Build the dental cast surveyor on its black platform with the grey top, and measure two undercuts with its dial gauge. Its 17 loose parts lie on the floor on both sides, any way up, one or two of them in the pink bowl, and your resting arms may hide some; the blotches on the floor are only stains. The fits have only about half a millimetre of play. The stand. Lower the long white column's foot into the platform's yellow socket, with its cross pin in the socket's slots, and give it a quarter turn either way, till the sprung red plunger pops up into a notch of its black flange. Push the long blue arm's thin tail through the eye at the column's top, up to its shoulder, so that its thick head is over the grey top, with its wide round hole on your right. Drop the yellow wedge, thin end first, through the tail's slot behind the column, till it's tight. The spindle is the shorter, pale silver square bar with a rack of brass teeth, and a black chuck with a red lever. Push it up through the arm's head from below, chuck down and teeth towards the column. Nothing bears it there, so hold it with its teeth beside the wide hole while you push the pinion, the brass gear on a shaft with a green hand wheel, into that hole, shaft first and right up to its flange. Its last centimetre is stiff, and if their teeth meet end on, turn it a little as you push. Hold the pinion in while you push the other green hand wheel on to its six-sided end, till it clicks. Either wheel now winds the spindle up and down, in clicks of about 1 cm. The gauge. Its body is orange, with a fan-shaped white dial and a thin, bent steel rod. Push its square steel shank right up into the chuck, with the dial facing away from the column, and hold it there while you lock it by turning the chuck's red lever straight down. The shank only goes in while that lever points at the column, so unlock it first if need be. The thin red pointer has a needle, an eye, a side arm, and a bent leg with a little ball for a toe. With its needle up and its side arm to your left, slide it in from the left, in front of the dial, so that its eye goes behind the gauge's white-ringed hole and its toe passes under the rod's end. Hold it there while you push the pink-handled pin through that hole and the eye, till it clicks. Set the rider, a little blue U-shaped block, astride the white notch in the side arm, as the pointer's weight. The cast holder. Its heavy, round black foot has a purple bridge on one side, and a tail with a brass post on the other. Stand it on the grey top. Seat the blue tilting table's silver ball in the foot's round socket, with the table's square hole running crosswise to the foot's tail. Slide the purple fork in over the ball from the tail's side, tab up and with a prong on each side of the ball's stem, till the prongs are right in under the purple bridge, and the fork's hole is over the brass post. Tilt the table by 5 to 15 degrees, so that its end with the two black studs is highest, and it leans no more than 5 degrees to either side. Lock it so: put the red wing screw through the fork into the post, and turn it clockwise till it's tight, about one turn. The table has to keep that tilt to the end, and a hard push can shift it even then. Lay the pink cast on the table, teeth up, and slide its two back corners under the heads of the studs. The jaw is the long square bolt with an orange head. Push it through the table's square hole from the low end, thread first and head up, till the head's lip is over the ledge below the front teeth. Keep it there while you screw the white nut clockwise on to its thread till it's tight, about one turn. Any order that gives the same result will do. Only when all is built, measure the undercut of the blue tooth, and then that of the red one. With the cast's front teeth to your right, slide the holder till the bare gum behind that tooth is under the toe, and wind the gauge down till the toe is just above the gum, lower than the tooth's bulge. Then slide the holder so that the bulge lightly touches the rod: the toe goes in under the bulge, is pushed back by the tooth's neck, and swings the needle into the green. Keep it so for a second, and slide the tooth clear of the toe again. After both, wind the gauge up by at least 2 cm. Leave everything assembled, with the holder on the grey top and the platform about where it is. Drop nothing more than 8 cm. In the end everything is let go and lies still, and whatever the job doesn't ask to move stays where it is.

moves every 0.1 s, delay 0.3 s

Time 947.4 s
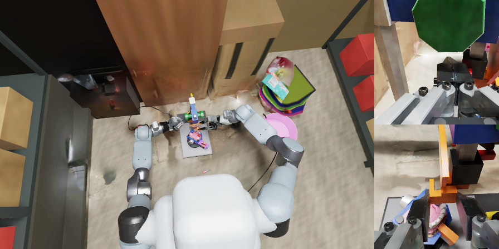C570 R509824363415552490486497599028e604739300 L501813373591516538538502408000e443766265

L501513497e508500504
L501510496
L500509494
L501508493
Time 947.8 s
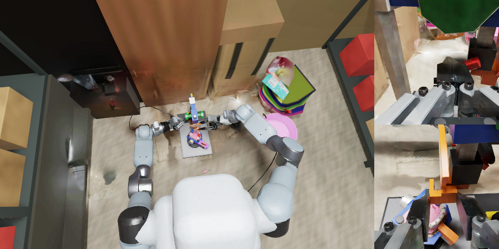C570 R509824363415552490486497599028e604739300 L501817374591516538539502408000e444764269

L501507493
L501508491
L501507491
L502506491
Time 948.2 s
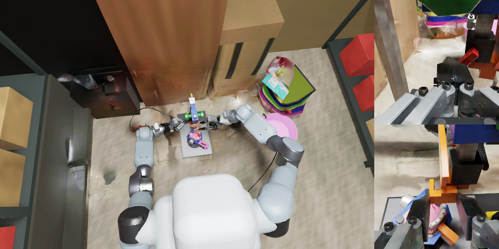C570 R509824363415552490486497599028e604739300 L501819373591516539539502408000e445764269

L501504494
L501503496
L501502498
L500502498
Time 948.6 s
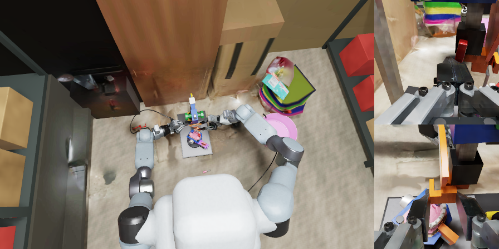C570 R509824363415552490486497599028e604739300 L502821371591516538539501408000e445765268

L500502498
L501502498
L501501498
L500501498
L500501498
L501502498
L501502498
L500501498
L500501498
R500500500501500500514 L488499494
R500500500501500500510 L475497490
R501501499500500500508 L467496485500498500500
R501502499 L468494482
